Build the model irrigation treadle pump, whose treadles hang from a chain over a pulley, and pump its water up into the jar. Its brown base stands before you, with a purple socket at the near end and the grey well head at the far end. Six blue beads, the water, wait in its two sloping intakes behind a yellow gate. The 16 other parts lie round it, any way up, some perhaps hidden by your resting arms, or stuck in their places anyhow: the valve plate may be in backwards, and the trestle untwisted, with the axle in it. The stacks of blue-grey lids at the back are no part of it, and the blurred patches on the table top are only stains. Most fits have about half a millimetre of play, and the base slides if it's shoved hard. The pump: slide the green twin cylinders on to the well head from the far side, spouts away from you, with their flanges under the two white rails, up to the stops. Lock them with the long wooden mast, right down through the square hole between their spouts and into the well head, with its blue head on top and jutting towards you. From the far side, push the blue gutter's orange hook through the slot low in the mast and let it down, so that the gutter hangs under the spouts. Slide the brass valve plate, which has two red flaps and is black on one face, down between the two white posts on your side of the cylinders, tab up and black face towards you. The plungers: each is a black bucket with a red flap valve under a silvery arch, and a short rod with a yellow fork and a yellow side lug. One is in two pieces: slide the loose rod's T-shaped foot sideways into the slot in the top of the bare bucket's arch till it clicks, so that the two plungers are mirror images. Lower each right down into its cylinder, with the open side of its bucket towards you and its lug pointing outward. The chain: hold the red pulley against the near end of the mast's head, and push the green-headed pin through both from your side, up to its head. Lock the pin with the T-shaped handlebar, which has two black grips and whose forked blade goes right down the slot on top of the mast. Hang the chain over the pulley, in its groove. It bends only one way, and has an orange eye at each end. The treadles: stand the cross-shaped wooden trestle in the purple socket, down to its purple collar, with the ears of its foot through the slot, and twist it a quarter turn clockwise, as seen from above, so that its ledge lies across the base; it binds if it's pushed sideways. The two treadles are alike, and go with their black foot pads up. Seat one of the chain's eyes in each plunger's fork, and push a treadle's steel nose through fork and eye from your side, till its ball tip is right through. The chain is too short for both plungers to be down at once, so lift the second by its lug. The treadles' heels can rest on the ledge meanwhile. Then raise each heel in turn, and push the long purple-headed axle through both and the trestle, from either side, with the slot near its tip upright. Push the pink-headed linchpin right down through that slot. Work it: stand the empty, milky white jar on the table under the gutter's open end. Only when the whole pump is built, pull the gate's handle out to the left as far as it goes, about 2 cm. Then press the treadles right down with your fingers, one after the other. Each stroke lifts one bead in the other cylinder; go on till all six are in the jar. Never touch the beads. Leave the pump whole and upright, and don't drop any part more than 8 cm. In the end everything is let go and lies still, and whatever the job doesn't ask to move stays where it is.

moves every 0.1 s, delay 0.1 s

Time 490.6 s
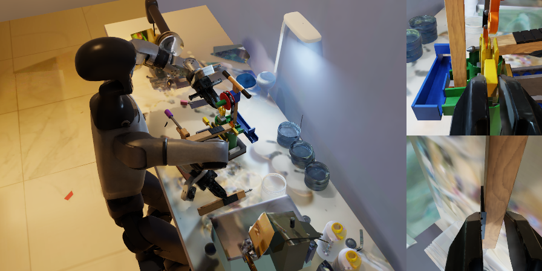C548 R516751412567565465468568566016e506687405 L511718477549521415414499450008e447691514

L500497501
L501498501
L501498501
L501498501
L500498501
L500498501
L500498501
L501498501
L501498501
L501498501
R500500500500500500514 L500496501
R500501500500500500508 L500493501
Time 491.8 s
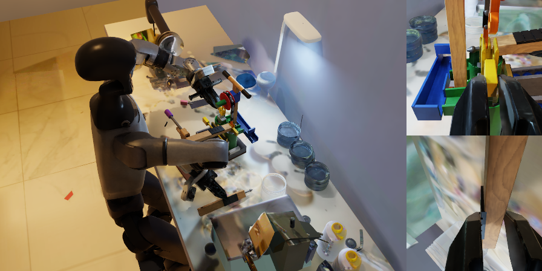C548 R516750412567565464468569565017e506686406 L511718477549521415414500450008e447691514

R498498501 L500492501
R495496503e500493513 L500492501
R495495503501500501500e500490512 L500493501
R495497501502501503500 L501493501
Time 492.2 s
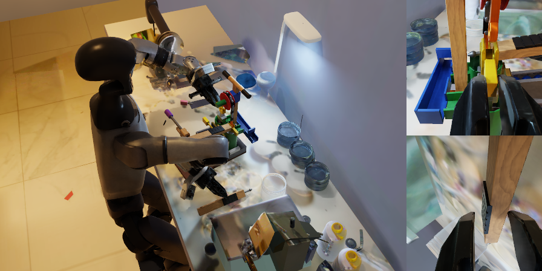C548 R516749413568564465468569565023e506685407 L511716477549521415414500450008e446690514

R497499498504502506500 L500493501
R499501499507503509500 L500493501
R500501501510502512500 L500493501
R500502503513502514500 L501493501
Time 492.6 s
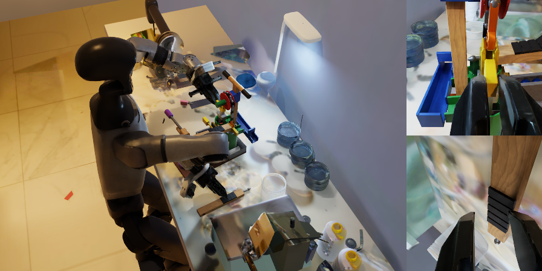C548 R515748413562571467466563570023e505680405 L511715477549521415414500450008e446689514

R500502503514502516520 L501493501
R500503503515502517520 L500492501
R501503503515502517511 L500494501
R501503503514502517500 L500496500
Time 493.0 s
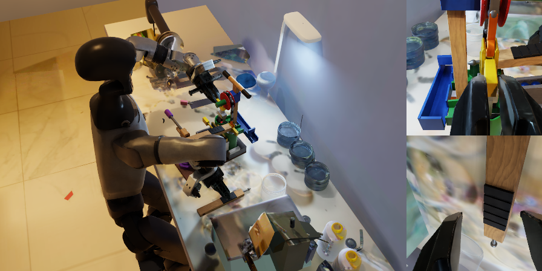C548 R516748413547586479458543580042e503672396 L511713477549521415414500450008e446688514

R501502502514502517500 L500498501
R501502501514502516500e490498477 L500498501
R502501501513502515500e491501480 L500498501
R503500503513501513500 L501498501
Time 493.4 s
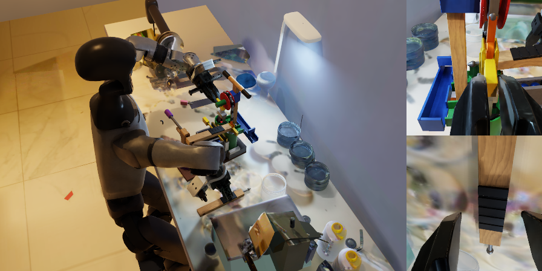C548 R516749413528596493455520587043e499669388 L511713477549521415414500450008e445688514

R504499504511501510500 L501498501
R503499503509502509500 L500498501
R504499503506501505500 L500498501
R503499502503501502500 L500498501
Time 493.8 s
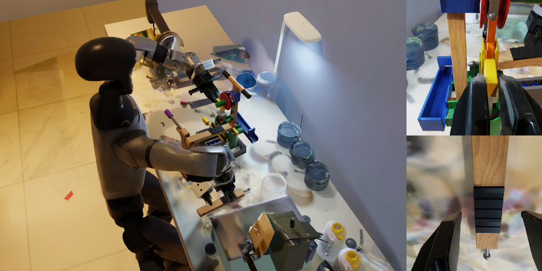C548 R516749414515599504455504589043e498669385 L511713477549521415414500450008e445688514

R503499502 L500498501
R503499502 L501498501
R503499502 L501498501
R503499502 L501498501
R503499502 L500498500
